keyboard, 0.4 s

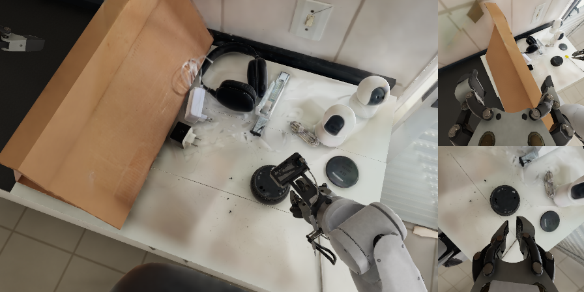R 173 792 234, -26 80 54, 81 -13 58, 15. L -322 472 430, 59 56 58, 71 -1 -71, 121. Camera 904, 0 92 40, 100 0 0

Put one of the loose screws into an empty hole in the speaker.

R> a78 f24 w35 k9 q24 l5 x1
